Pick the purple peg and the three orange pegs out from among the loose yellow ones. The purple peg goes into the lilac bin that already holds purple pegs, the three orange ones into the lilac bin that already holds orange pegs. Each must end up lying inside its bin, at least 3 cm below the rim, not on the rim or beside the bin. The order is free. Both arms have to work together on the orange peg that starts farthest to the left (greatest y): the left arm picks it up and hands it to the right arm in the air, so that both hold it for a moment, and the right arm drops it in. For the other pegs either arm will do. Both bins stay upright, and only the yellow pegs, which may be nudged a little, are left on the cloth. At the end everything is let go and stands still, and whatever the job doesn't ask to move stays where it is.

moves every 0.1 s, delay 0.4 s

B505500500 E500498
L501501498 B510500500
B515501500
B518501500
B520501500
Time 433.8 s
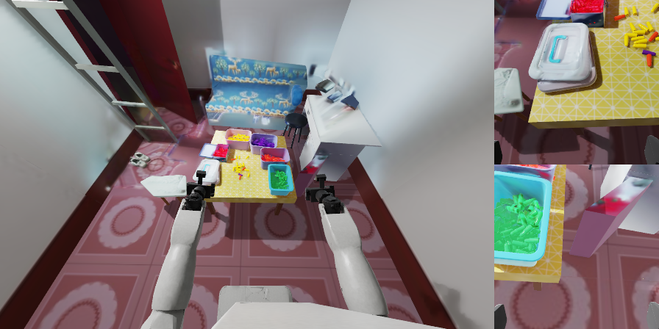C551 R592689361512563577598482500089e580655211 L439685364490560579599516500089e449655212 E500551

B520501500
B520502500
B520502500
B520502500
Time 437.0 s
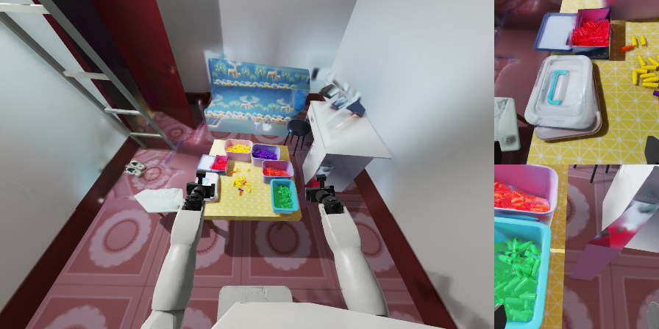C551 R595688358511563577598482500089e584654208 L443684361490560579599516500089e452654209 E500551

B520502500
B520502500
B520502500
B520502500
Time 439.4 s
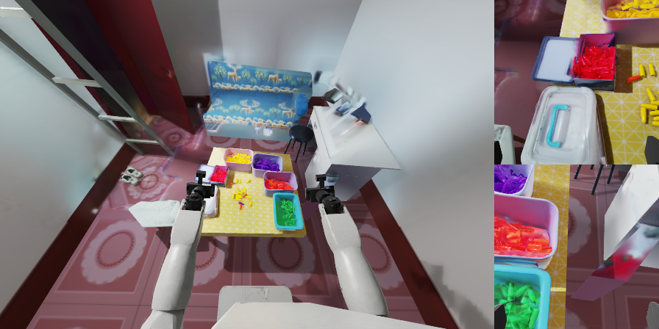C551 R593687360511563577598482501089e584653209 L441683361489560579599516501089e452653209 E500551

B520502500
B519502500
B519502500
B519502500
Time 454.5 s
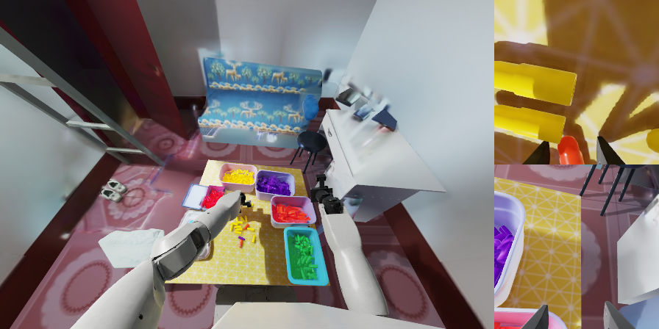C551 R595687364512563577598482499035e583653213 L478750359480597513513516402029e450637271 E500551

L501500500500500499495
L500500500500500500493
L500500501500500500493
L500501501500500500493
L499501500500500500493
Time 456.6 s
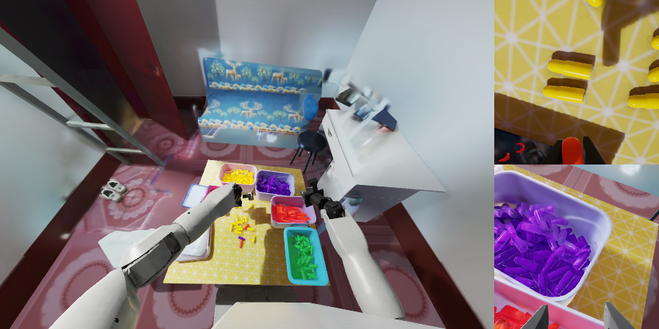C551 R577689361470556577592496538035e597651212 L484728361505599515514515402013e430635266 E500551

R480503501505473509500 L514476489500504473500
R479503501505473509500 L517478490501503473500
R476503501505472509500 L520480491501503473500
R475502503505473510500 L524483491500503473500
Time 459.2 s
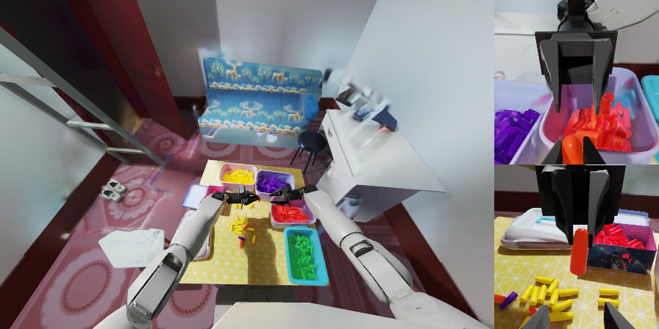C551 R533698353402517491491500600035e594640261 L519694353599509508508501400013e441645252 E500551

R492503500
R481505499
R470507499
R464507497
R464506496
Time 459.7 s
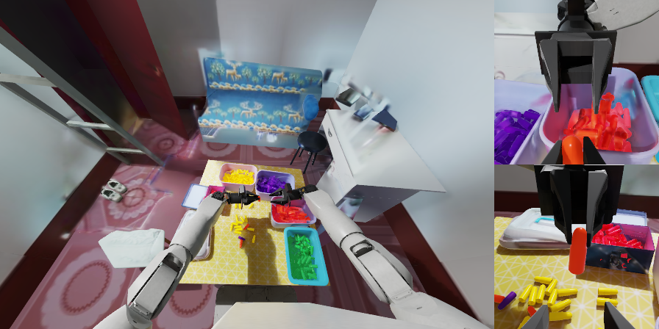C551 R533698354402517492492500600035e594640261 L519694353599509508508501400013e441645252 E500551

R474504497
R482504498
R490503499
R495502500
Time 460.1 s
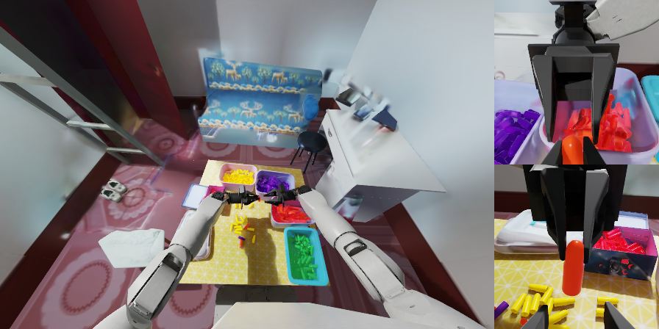C551 R525700354402517492492500600035e590641262 L519694353599509508508501400013e441645252 E500551

R498502500
R499502500
R499502499
R498501499
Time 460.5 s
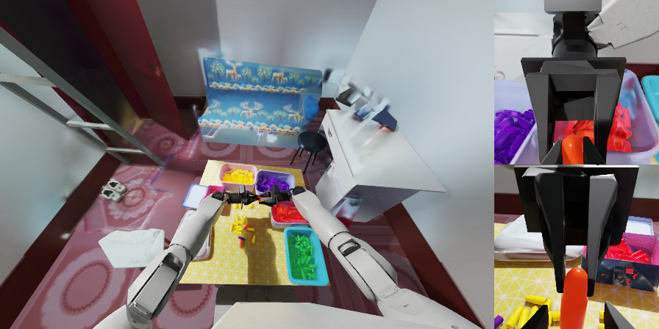C551 R517701353402517492492499600035e586641262 L519694353599509508508501400013e441645252 E500551

R498501500
hold
hold
hold
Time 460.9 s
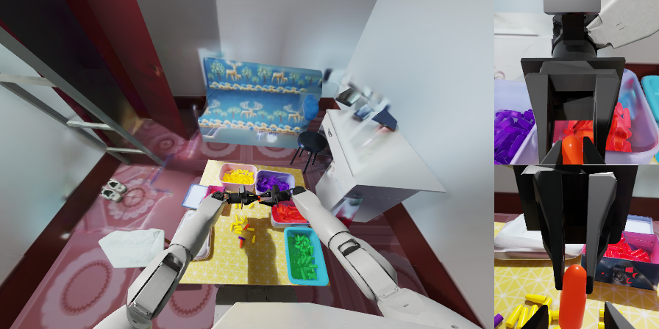C551 R518701353402517492491500600035e586641262 L519694353599509508508501400013e441645252 E500551

hold
hold
R500501500499500500495
R500501500499500500495
R500501500500500500493
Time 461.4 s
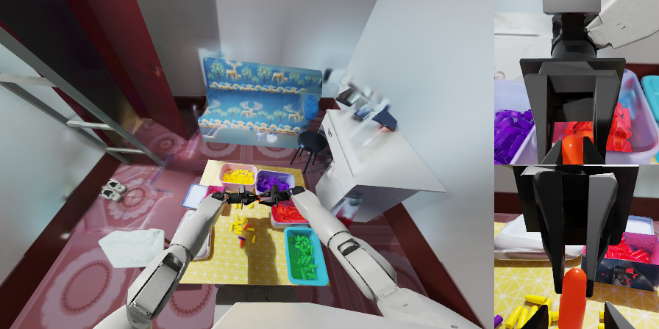C551 R517701353402517491491499600035e586641262 L519694353599509508508501400013e441645252 E500551

R500501500500500500493
R501501499500500500493
R500501500500500500493
R501501500500500500493
R501501500500500500493
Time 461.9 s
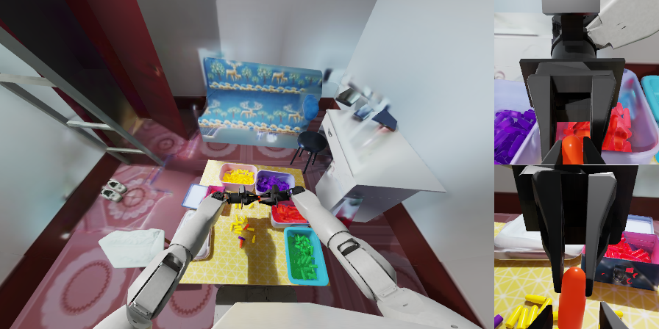C551 R517701353402517492491500600028e586641263 L519694353599509508508501400013e441645252 E500551

R500501500500500501493
R500501501500501501493
R500501501500501500494
R500501501500500500495
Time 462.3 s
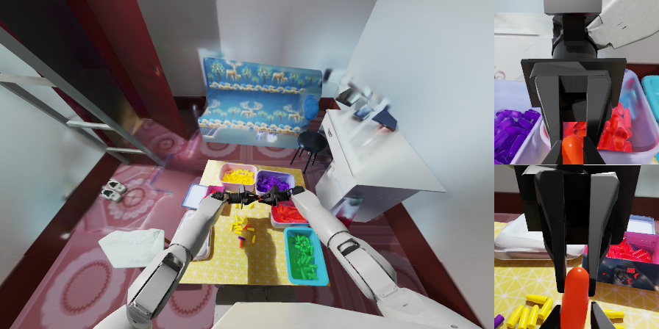C551 R517701353402517491491500600017e586641263 L519694353599509509508501400013e441645252 E500551

R501501501500501500495
R500501501500501500507
hold
hold
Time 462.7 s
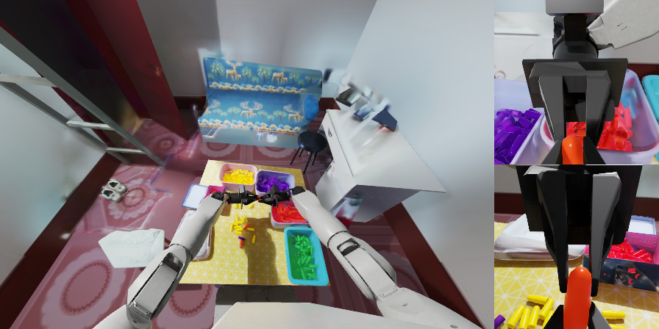C551 R517701353402517491491500600015e586641263 L518694353599509509509501400013e441645252 E500551

hold
L500501499500500500522
L500501499500500500522
R500501498 L500501501500500500514
R500501496 L500501502
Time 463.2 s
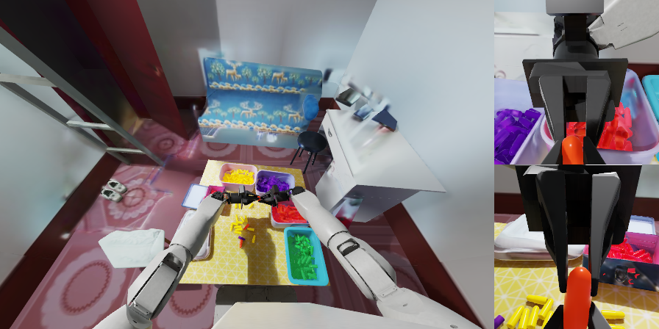C551 R517701353402517491491500600015e586641262 L518694353599509509509501400013e441645252 E500551

R500501497
R500502498
R500502499
R505500500 L496501500
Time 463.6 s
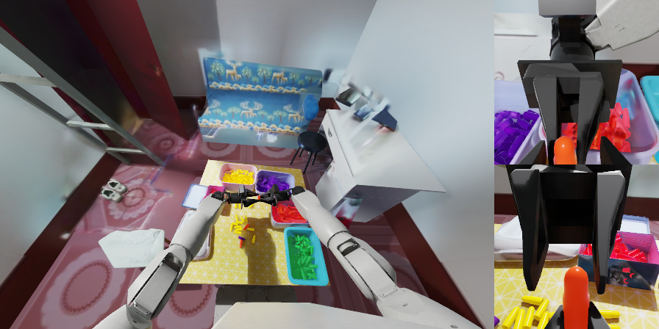C551 R517701354402517493493500600014e586641263 L519694353599509508508501400034e441645252 E500551

R509499500 L493500500
R528500499501499495500 L478500498
R544500499502499490500 L462499498
R553504497504498479500 L448498500500497501500
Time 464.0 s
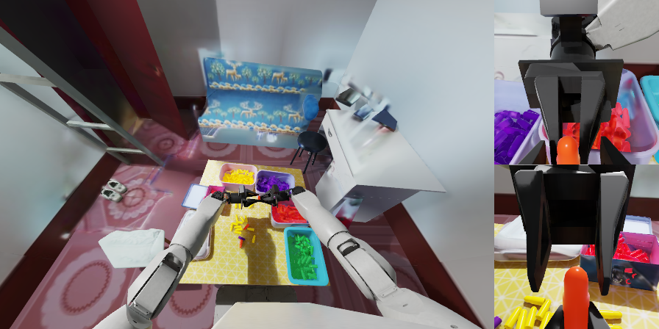C551 R517701353402517492492500600014e586641262 L518694353599509508508501400034e440645252 E500551

R552507496505498472500 L443501499500495501500
R543506493506497469500 L443502497499494501500
R538506493506497469500 L446502497499494501500
R532507493506496469500 L447500498500494501500
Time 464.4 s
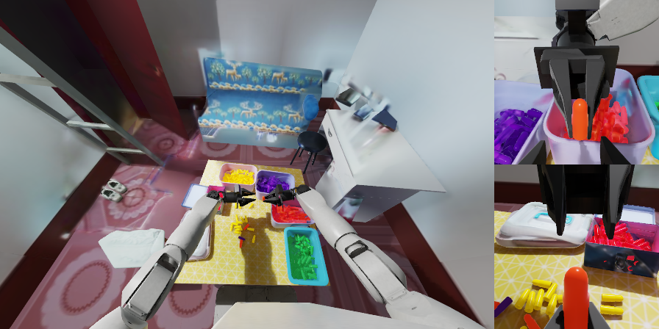C551 R523700352403522490490499599014e591641261 L513692353599508507507501400034e438644252 E500551

R531508494506496470500 L447499499500493500500
R530510496506496470500 L446499499500492500500
R529511498507497470500 L446500498499492501500
R526517500507497470500 L447501497499493501500
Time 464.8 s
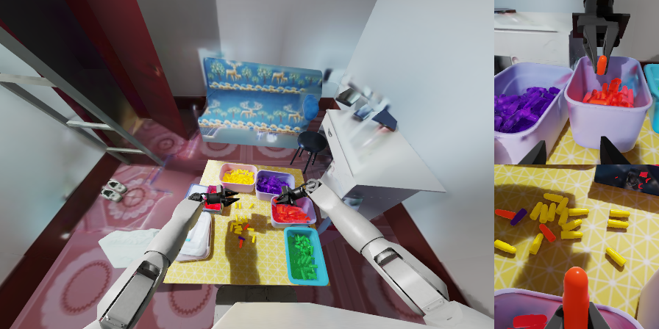C551 R543704350425565490485498599014e611637255 L489691353598508517517501401034e426642246 E500551

R523523499507497470500 L447501498500493501500
R516531500506497472500 L448500499500493500500
R509536501505497475500 L449500499499494500500
R500536503503498486500 L459502498499496501500
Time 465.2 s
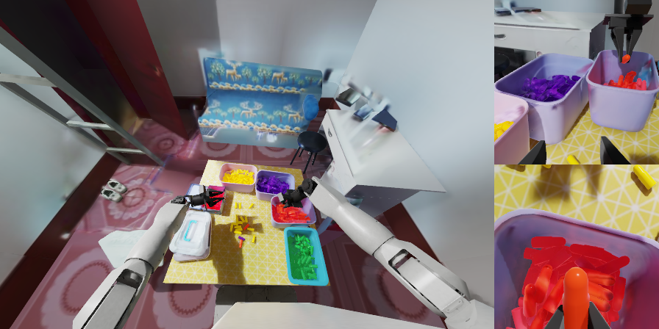C551 R553709347455589492480498598014e619633255 L470690354596508526526501403034e418640241 E500551

R496533504502499495500 L468502498
R498521504 L482501499e499501499
R502512502 L490501500500499500500e502502499
R501504502 L500502500
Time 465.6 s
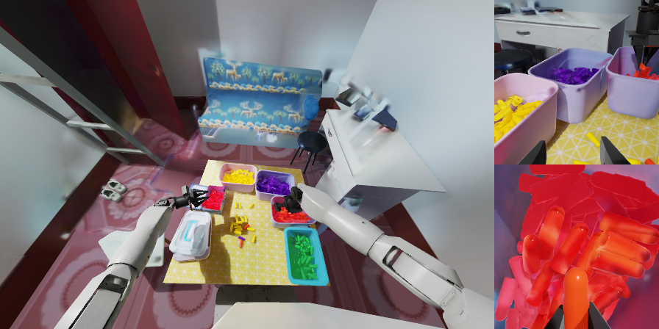C551 R561723345497600499474500597014e617633258 L448688354593508536536501407034e411638238 E500551

R501502502 L504503498
R499500502 L503503498
R499500502 L502502498
R499500502 L502502499
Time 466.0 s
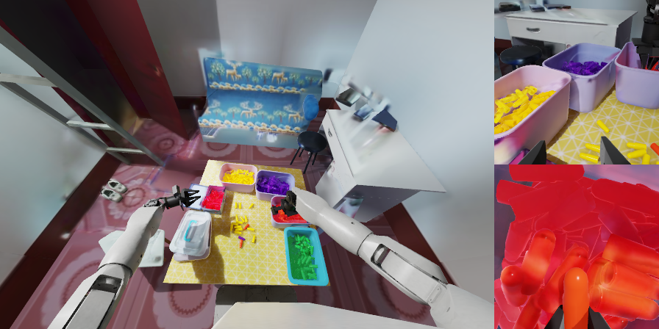C551 R560730345499600500474500597014e612635259 L439688355592509538538502407034e409636238 E500551

R500501502 L502502499
R499501502 L501502499
L501502499
hold
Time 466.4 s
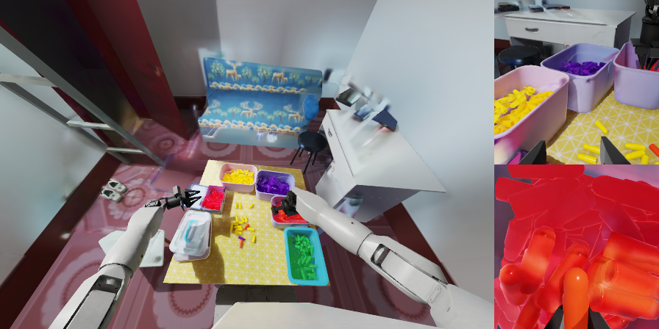C551 R561731345499600500474500597014e612635259 L440688354592509537537501407034e409637238 E500551

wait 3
R500501500500500500522
R500501500500500500522
R500501500500500500515
hold
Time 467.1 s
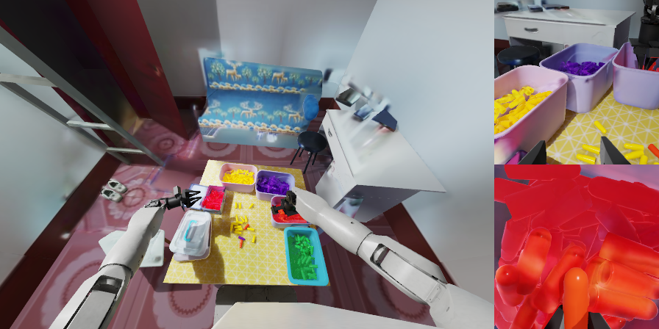C551 R560731346499600500474500596014e612635260 L441688354592509537537501407034e409637238 E500551

hold
hold
hold
R501496500
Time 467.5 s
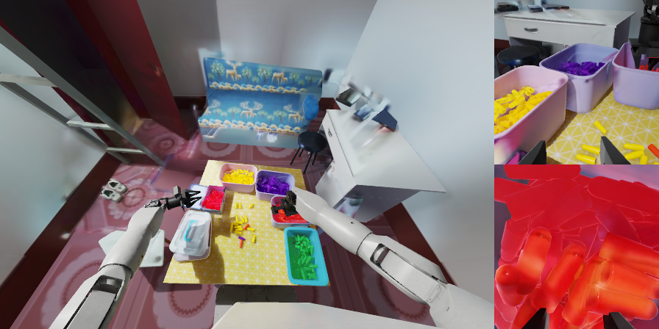C551 R560731346499600500474500596034e612635260 L441688354592509537537501407034e409637238 E500551

R500491500
R500470499500497499500
R498451498500494499500
R484445494501488500500
R470449488501483500500
R451470476500478500500
R438488470500476501500
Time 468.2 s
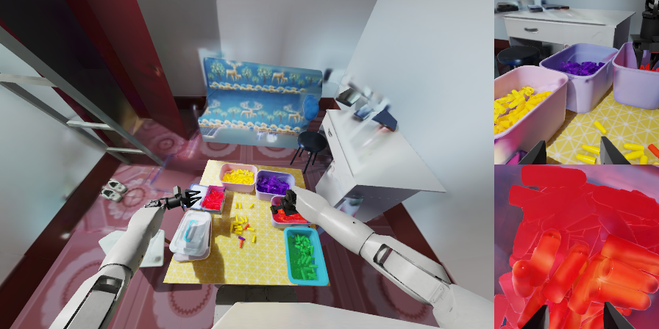C551 R558724345499600499471501596034e614633260 L441688354592509537537501407034e409637238 E500551

R434499468499475501500
R435500469499474500500
R437497472500474500500
R436495475501474501500
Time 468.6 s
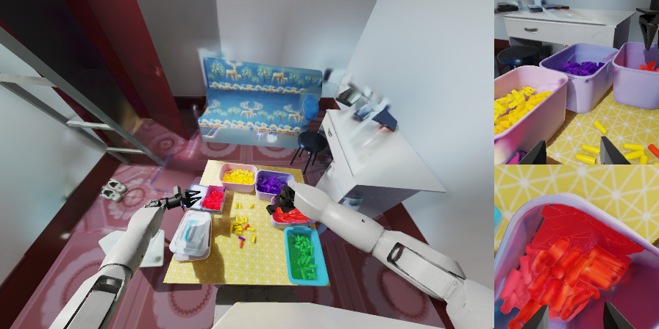C551 R547707340500600501449499586034e619630262 L441688354592509537537501407034e409637238 E500551

R436499473500475501500
R437503471500475501500
R445521469500477501500
R455537470500479500500
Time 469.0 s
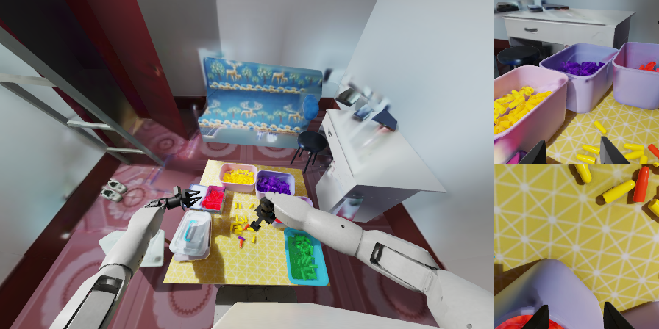C551 R523708327501600499422501562034e609633266 L441688354592509537537501407034e409637238 E500551

R476550476499484499500
R491556479499488499500
R500549485499494499500
R504540489
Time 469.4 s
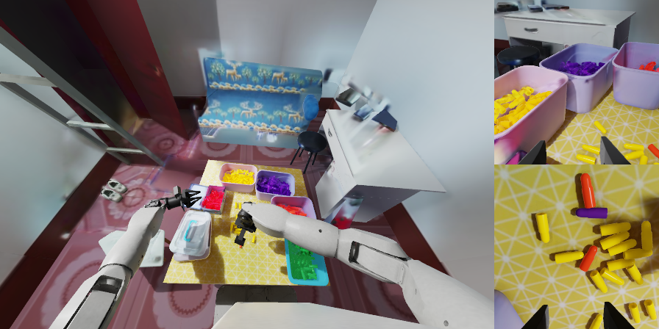C551 R501710318499600500406499535034e597635269 L441688354592509537537501407034e409637238 E500551

R501526492
R498518493
R498512494
R498509495
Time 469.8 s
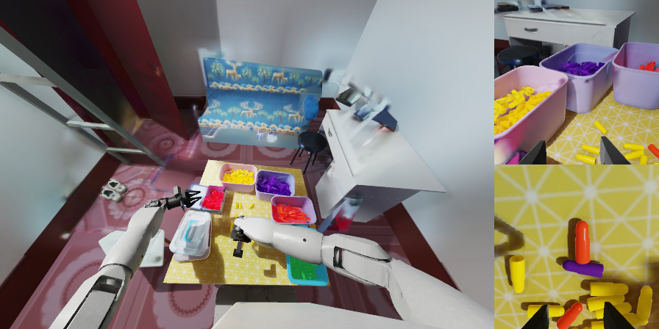C551 R496731309500600500402500518034e588639267 L441688354592509537537501407034e409637238 E500551

R500508496
R501507496
R500504497
R500502497
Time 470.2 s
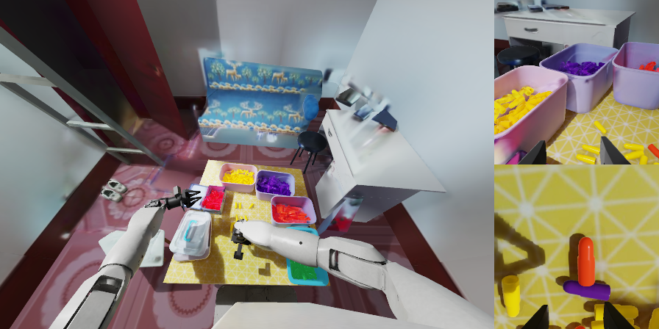C551 R495737308499600500402499518034e586640265 L441688354592509537537501407034e409637238 E500551

R500502497
R500502497
R500502498
R500501498
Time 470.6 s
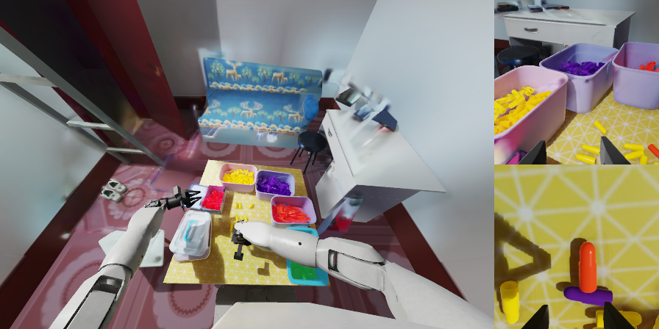C551 R495739308500600500402500518034e585640265 L441688354592509537537501407034e409637238 E500551

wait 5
R499504500500500500495
R497506500500500500495
R493514500500498500500
R490520500500496500500
R492522499500497500500
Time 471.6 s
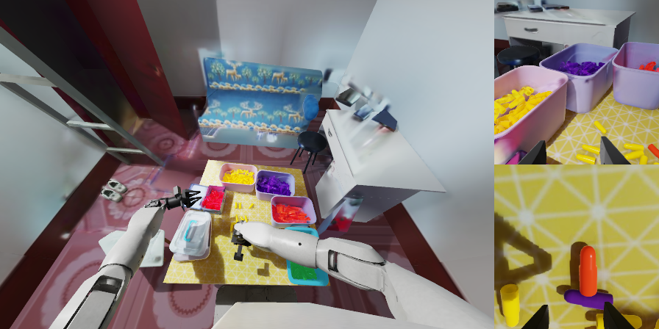C551 R495739307500600500402500518034e585640265 L441688354592509537537501407034e409637238 E500551

R494520500
R498516500
R500513500
R499508500
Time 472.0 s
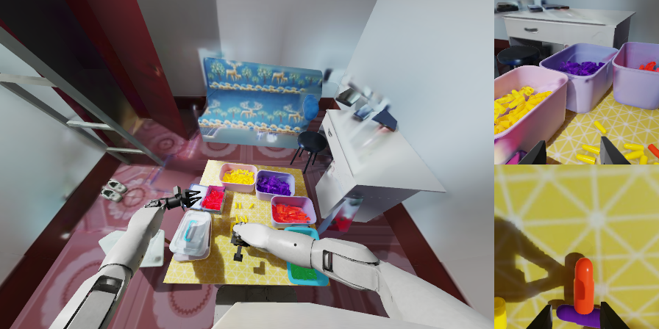C551 R494745307500600500401500515030e581641264 L441688354592509537537501407034e409637238 E500551

R498504500
R498501500
hold
hold
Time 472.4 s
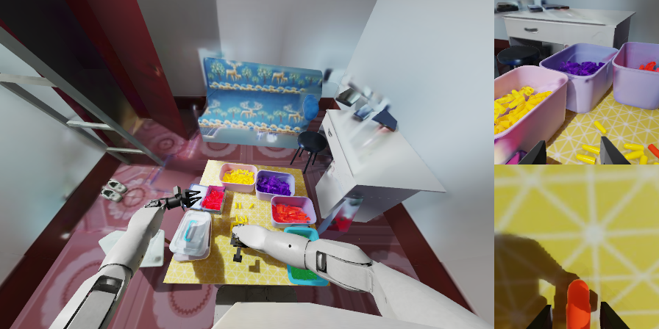C551 R493750307500600500401500515030e577642264 L441688354592509537537501407034e409637238 E500551

hold
R499501500500499500495
R499501500500499500495
R499501500500500500493
R500501501500500500493
R500501501500500500493
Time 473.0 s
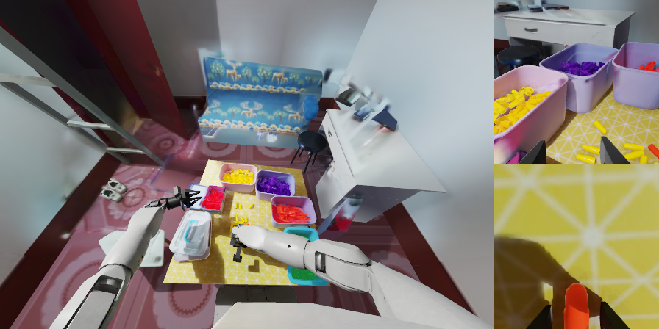C551 R493751307500600500401500515029e576642264 L441688354592509537537501407034e409637238 E500551

R500501501500500500493
R500501500500500500493
R500501500500500500493
R500501500500500500494
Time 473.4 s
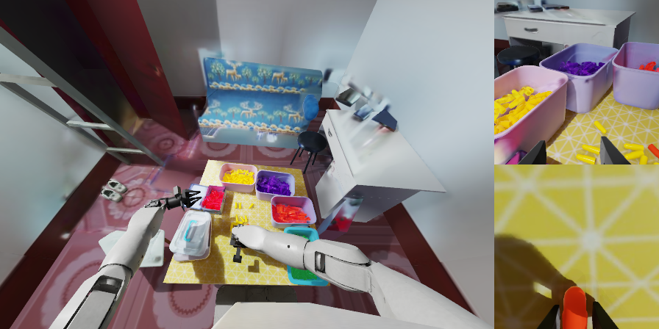C551 R493751307500600499401500514019e576642264 L441688354592509537537501407034e409637238 E500551

R500501500500500500495
R500501500500500500495
R500495500500500500506
R500490500
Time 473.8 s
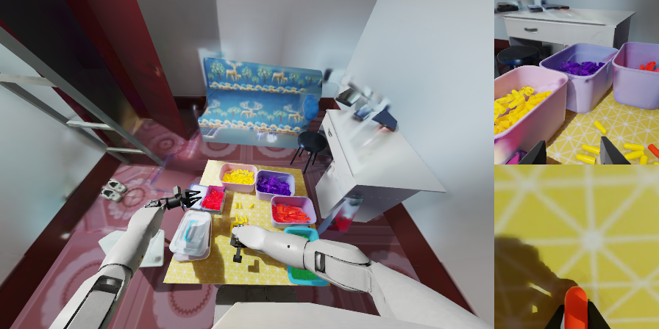C551 R493751307500600499401500514013e576642264 L441688354592509537537501407034e409637238 E500551

R501468500500502500500
R502449502500504500500
R503434505501508501500
R506429506501512500500
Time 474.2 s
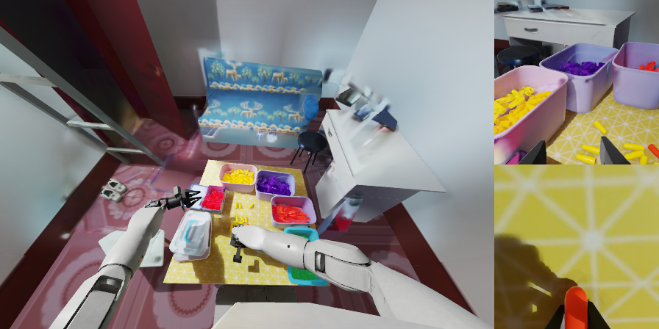C551 R493751307500600499401500514013e576642264 L441688354592509537537501407034e409637238 E500551

R516432508500514501500
R525437511500514501500
R548460523500516500500
R563479531500518499500
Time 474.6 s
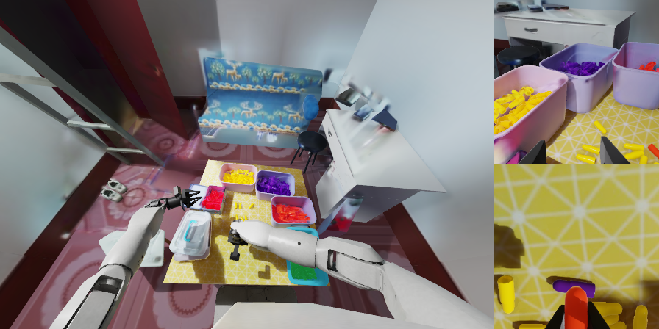C551 R492729307500600499402501522013e586640265 L441688354592509537537501407034e409637238 E500551

R574497535500519498500
R575503533500519498500
R572505530499519499500
R570504529499519499500
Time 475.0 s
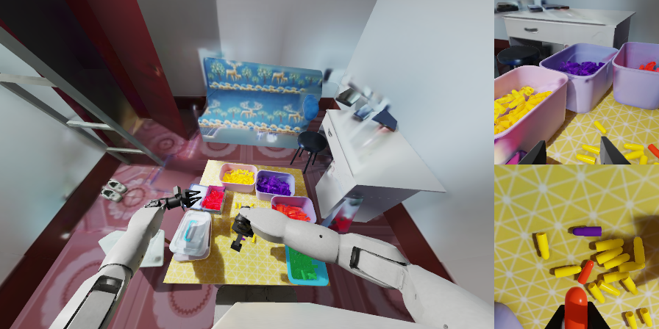C551 R501707313497600500409498541013e599636266 L441688354592509537537501407034e409637238 E500551

R570504531499518499500
R571504532500518499500
R572511532500517498500
R570518530499516498500
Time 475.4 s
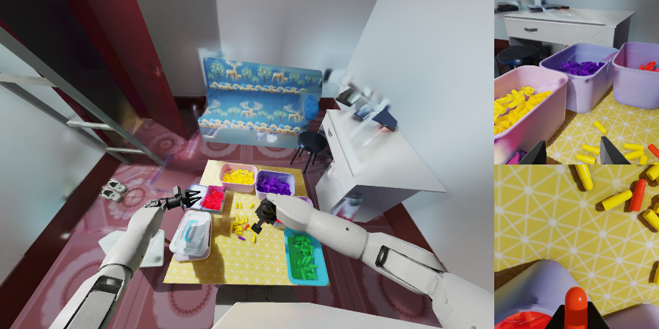C551 R528706328498600500422499563013e614632263 L441688354592509537537501407034e409637238 E500551

R553538521499513499500
R535554513499510500500
R514556500498505500500
R499548494497502500500
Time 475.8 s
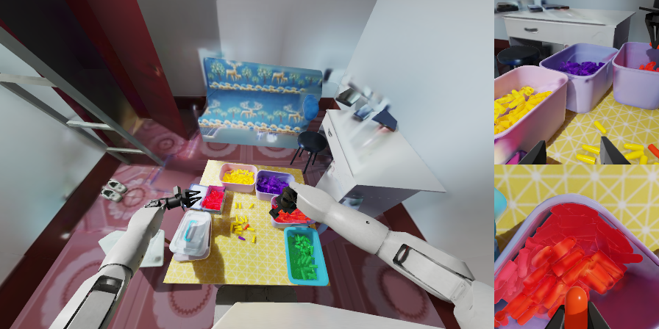C551 R554707342499600501439498579013e623628261 L441688354592509537537501407034e409637238 E500551

R494527495
R495513500
R499503502
R502501502
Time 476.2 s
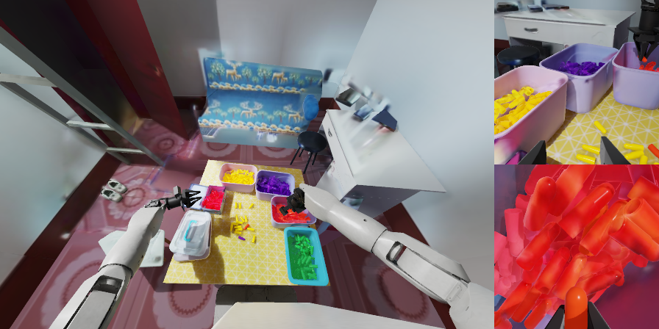C551 R568726347500600500450500587013e620630261 L441688354592509537537501407034e409637238 E500551

R503500501
R503500501
R503500501
R502500501
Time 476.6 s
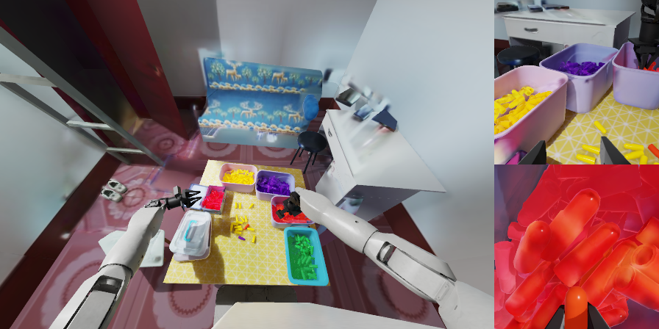C551 R565731346499600499449500586013e616632261 L441688354592509537537501407034e409637238 E500551

R502500501
hold
R502500501
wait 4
R500501500500500500522
R500501500500500500522
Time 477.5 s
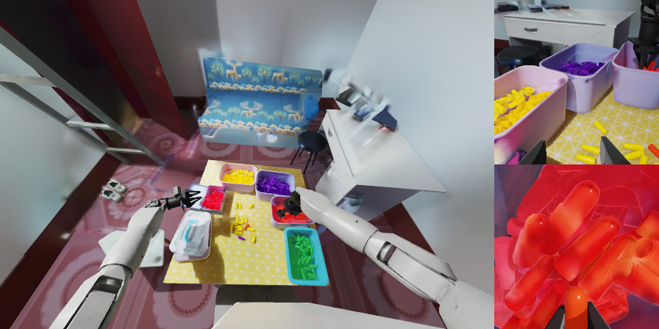C551 R566731346499600499449500586013e616632261 L441688354592509537537501407034e409637238 E500551

R500501500500500500516
hold
hold
hold
hold
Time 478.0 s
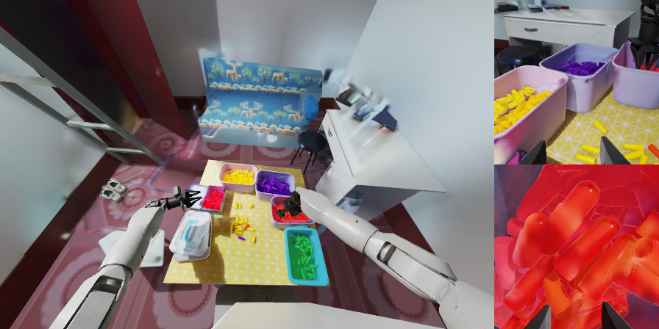C551 R566730346499600499449500586032e616632261 L441688354592509537537501407034e409637238 E500551

R500496500
R500491500
R500471498500502501500
R497453498500503502500
